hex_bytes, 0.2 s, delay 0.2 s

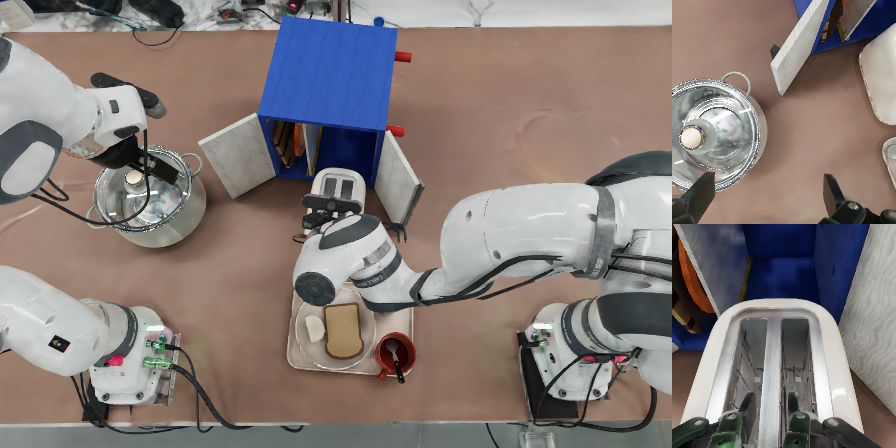R -4 899 360, 10 73 67, 99 -1 -14, 27. L -342 665 351, 7 98 16, 92 0 -40, 85. Camera 1036, 0 94 35, 100 0 0

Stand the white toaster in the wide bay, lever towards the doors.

8007F7800800800800AF0800800800800800800000
